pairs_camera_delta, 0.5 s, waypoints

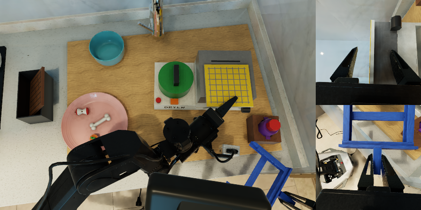R 316 232 558, -66 -30 69, 59 -77 23, 14. L 182 -5 593, 74 -64 20, -1 29 96, 59. Camera 702, 0 -30 -95

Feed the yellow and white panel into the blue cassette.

R: position x=+0 y=+0 z=+0 grip=-14 | L: position x=+1 y=+1 z=-4 rotation rx=-0.3 ry=+0.3 rz=-0.1 grip=-58
